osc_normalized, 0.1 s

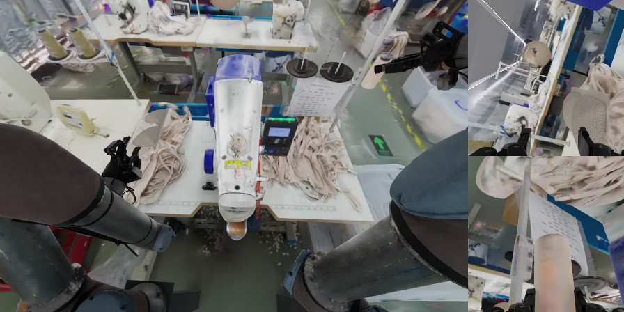R 692 -455 415, 67 46 -58, -57 82 0, 42. L 492 412 223, 99 7 -11, -8 -27 -96, 50. Camera 79 0 745, 58 4 -81, 5 -100 -2

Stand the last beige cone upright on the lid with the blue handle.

[-0.021, -0.060, -0.090, 0.001, 0.002, -0.012, 0.96, 0.000, 0.000, 0.000, 0.000, 0.000, 0.000, -0.14]
